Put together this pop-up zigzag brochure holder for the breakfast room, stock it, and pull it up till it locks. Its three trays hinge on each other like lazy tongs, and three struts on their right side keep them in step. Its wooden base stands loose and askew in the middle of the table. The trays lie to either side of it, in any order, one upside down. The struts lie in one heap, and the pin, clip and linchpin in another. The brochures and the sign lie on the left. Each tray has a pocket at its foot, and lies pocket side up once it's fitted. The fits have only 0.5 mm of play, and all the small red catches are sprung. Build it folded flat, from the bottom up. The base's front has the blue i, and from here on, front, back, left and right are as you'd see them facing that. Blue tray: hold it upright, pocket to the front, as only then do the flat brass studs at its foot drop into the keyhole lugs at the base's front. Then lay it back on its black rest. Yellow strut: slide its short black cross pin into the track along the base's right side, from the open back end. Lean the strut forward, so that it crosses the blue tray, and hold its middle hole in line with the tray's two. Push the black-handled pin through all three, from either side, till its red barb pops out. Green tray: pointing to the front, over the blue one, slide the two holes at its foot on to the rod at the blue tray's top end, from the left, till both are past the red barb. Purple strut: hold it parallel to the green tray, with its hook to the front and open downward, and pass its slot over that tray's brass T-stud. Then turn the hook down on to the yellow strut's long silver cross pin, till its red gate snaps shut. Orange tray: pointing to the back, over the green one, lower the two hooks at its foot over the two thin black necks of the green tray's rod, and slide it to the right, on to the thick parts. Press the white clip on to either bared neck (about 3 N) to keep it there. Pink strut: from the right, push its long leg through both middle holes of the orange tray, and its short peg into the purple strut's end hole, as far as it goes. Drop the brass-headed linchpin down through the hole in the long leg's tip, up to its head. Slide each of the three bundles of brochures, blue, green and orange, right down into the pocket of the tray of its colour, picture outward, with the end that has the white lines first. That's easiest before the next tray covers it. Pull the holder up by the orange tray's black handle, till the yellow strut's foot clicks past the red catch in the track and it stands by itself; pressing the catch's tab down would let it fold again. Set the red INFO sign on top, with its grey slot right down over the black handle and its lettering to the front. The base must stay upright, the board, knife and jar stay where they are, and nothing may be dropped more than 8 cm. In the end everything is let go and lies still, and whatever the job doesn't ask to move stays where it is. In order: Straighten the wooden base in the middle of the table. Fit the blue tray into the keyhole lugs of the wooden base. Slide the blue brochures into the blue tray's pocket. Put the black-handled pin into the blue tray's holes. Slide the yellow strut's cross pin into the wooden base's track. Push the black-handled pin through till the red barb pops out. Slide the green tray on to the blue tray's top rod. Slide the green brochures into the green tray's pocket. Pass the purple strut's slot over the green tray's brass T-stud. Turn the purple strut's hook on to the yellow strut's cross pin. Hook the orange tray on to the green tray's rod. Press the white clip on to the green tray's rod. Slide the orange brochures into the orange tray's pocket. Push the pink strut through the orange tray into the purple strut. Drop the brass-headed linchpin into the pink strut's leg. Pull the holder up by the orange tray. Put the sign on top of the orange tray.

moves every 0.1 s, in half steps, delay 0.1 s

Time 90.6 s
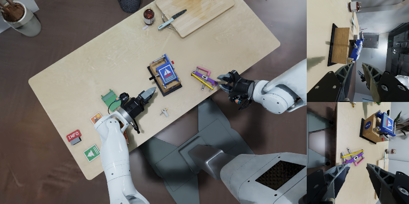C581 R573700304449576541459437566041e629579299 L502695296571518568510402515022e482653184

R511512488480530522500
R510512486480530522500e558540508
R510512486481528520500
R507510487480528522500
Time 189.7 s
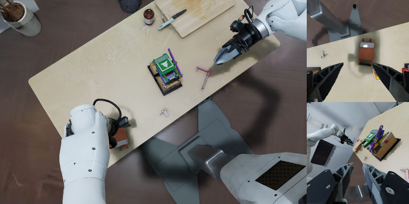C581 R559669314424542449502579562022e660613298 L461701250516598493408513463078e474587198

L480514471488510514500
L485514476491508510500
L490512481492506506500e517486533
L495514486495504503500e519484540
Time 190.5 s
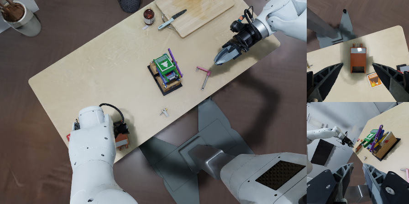C581 R559669314424542449502579562022e660613298 L458706244507599485405502469078e479583209

Re495488503 L499512494e519492540
Re495488503 L495504495
L497502497
hold
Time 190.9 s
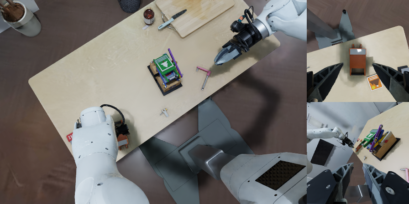C581 R559669314424542449502579562022e660612298 L458708244506598483405501469078e481582212

hold
hold
hold
hold
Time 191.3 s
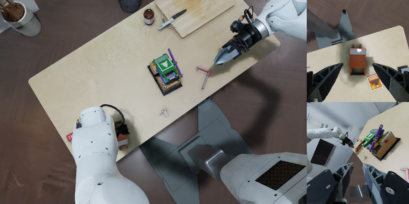C581 R559669314425542449502579562022e660612298 L458708244506598484405501469078e481582212

hold
hold
L500518498
L502536499498502501500
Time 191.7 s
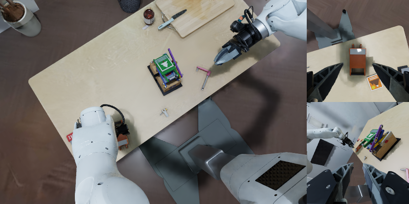C581 R559669314425542449502579562022e660611298 L457708244506598484405501469078e481583213

L503548495
L505548495
L504542493498500501500e506524528
L503532495e508516527
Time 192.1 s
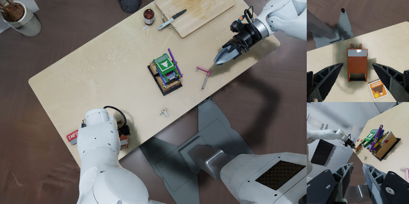C581 R559669314425542449502579562022e660611298 L458717243505598483405500470078e480588216

L499524494
L499520494
L501518496
L500516498
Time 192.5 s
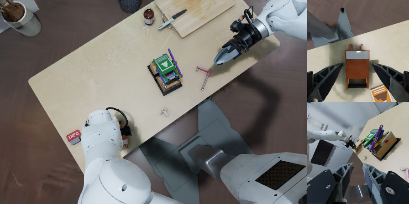C581 R559669314424542449502579562022e660611298 L458722242505598482405499470078e481591219

L502510499
L502510499
L502514499
L502514499
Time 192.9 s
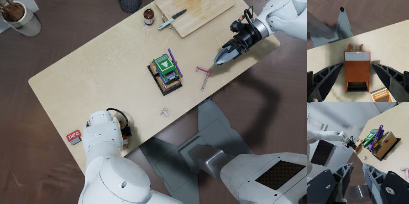C581 R559669314424542449502579562022e660611298 L458724241505598482405499470078e480593220

L500506500
hold
hold
hold
L500500502500500500460
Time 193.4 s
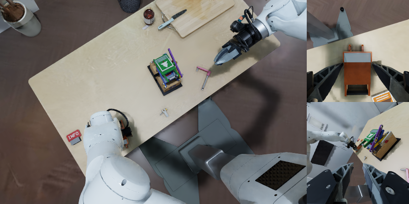C581 R559669314424542449502579562022e660611298 L458725241505598482405499470078e480594220

L500500502500500500460
L500500500500500500460
L502500500500500500460
L502500500500500500460
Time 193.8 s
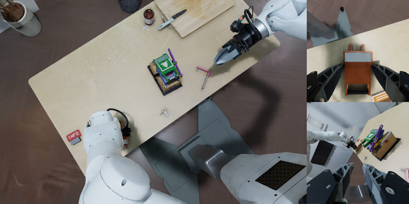C581 R559669314424542449502579562022e660611298 L458725241505598482405499470066e480593220

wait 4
L500476500
L500450500
L517430525507498504490
L537424550513496507490
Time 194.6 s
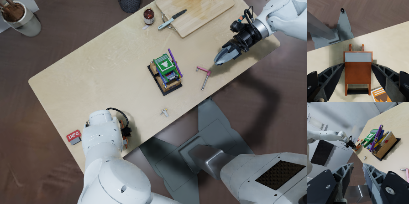C581 R559669314424542449502579562022e660611298 L460718243504598483405499469066e482587219

L553428568515496508490
L560436576515496506490
L554448566513498505490
L544458558513498505490
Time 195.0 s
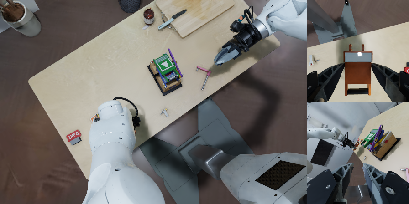C581 R559669314424542449502579562022e660611298 L470707254501600492406498465066e487577218

L541462551511498505490
L541464551509498504490
L543464553511498505490
L541466553511498507490
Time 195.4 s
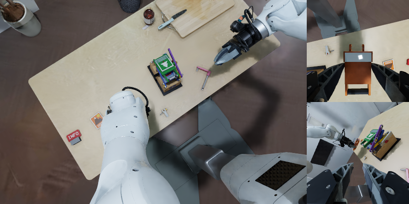C581 R559669314424542449502579562022e660611298 L479699265498600499407498462066e492571219

L543466552511498507490
L543466553511498505490e519484505
L543466553509498504490e516486502
L544466556511498505490
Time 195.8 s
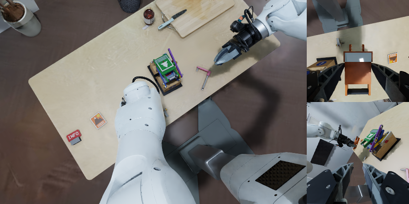C581 R559669314424542449502579562022e660611298 L487693275494600506408497460066e497567221

L544466556511498505490
L543466552511498505490
L543466553511498505490
L543466553511496505490
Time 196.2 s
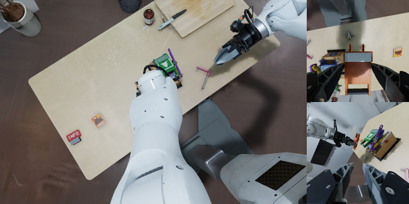C581 R559669314424542449502579562022e660611298 L496687285491599513410498457066e502564223

L542466557511496505490
L540466557511498507490
L542466557511498507490
L538470554511498505490e518500512
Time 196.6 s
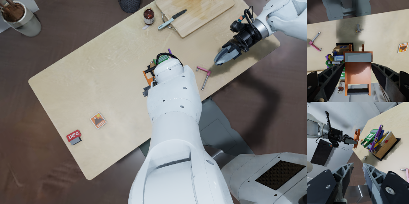C581 R559669314424542449502579562022e660611298 L506680297487597520411498454066e509562226

L524478537507500504490e504502507
L522486530506498501490
L520486529506498501490
L520486529506498501490
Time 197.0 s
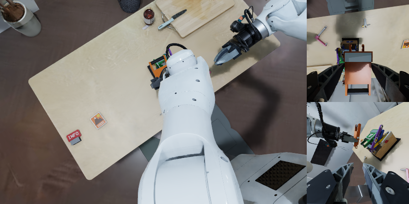C581 R559669314424542449502579562022e660611298 L511676304485596525412498453066e511562228

L515488524
L511490521503500503490
L507494514
L503502513
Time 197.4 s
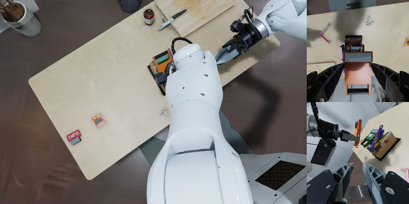C581 R559669314424542449502579562022e660611298 L514674307484595526412498453066e513562230

L501506515
L501508515502498500490
L501506515
L501506515
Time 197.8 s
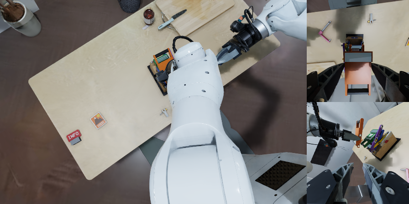C581 R559669314424542449502579562022e660611298 L514676309484595527412499452066e514564231

L500502510
L499500504
hold
hold
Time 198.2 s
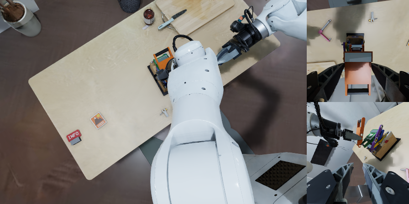C581 R559669314424542449502579562022e660611298 L514676310484595527412499452066e514564232

L499502504
L499504506
L497506505
L496506507500500498490
L496508507
L495508505
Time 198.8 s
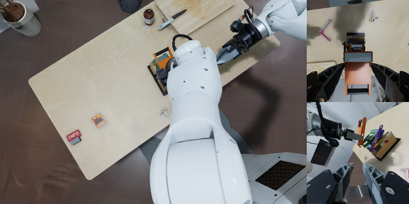C581 R559669314424542449502579562022e660611298 L514678311484595527412499452066e514566233

L493508504
L495508505
L495508505
L495508505
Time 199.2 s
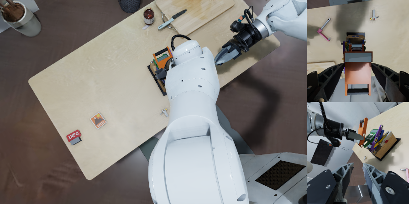C581 R559669314424542449502579562022e660611298 L514679312485595527412500452066e514567234

L494508507
L494508507
L494508507
L495508505
